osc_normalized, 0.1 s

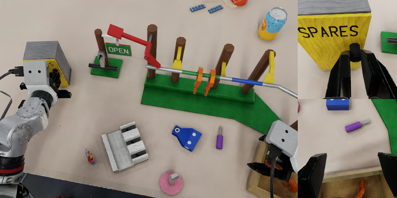R 290 -262 86, 22 61 -76, 94 -34 1, 66. L 379 262 91, 88 22 -42, 25 -97 0, 13. Camera 75 -59 662, 45 10 -89, 22 -97 0

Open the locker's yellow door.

[0.000, 0.000, 0.000, 0.000, 0.000, 0.000, -0.62, -0.027, 0.005, 0.003, 0.001, -0.003, -0.100, 0.83]
